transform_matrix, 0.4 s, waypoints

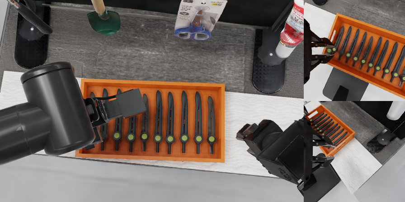R 406 -210 125, 17 19 -97, -65 -72 -25, 31. L 402 123 73, 0 0 -100, -91 -41 0, 20. Camera 298 -21 950, 21 2 -98, 9 -100 0
right matrix: 0.743 -0.646 0.175 0.406 -0.670 -0.719 0.185 -0.210 0.006 -0.255 -0.967 0.125; gripper: 0.031
left matrix: 0.408 -0.913 0.003 0.402 -0.913 -0.408 0.000 0.123 0.001 -0.003 -1.000 0.073; gripper: 0.020

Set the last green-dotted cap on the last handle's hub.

right matrix: 0.743 -0.646 0.175 0.406 -0.670 -0.719 0.185 -0.209 0.006 -0.255 -0.967 0.125
left matrix: 0.400 -0.916 0.003 0.404 -0.916 -0.400 0.003 0.110 -0.002 -0.004 -1.000 0.069; gripper: 0.010
